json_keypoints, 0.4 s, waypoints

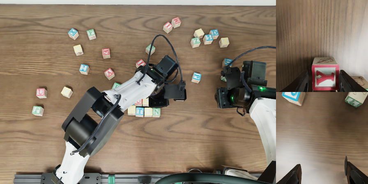R 290 -281 110, 32 5 -95, 12 -99 -1, 50. L 299 -74 36, -1 -32 -95, -100 0 1, 36. Camera 24 36 911, 33 -2 -94, 0 -100 2
{"right": {"points": [251.8, -286.2, 223.2, 285.9, -245.9, 109.9, 294.7, -315.3, 109.4]}, "left": {"points": [300.0, -35.6, 149.4, 270.6, -73.6, 35.9, 326.5, -73.6, 35.2]}}

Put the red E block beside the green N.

{"right": {"points": [261.4, -267.5, 222.0, 296.3, -227.1, 109.0, 304.8, -296.7, 108.5]}, "left": {"points": [294.1, -6.7, 210.3, 268.8, -50.8, 97.5, 329.0, -50.5, 100.0]}}
